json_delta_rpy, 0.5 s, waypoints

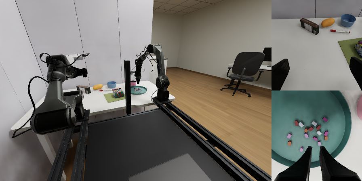R 356 -247 87, 4 0 -100, 89 -46 4, 13. L 111 288 272, 86 -9 -51, -7 -100 5, 100. Camera -613 165 442, 85 -34 -39, -37 -93 0

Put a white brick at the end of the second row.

{"right": {"position": {"x": 9.9, "y": 13.4, "z": -47.7}, "rotation": {"roll": -0.4, "pitch": 4.2, "yaw": 8.4}, "grip": 0.12}}
